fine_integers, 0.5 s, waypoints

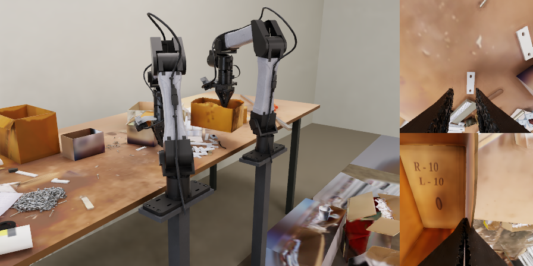R 241 -317 149, 1 -1 -100, 16 -99 1, 2. L 310 -19 45, -1 5 -100, 87 -50 -3, 33. Camera -580 854 454, 60 -74 -29, -78 -63 0
24138,-31694,14947,31212,2501,183,250,30988,-1855,4483,-26779,-15530,-205,3264

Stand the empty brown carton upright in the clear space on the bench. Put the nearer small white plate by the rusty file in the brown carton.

24136,-31693,14946,31186,2438,110,148,31023,-2616,3904,-26913,-15593,106,3304
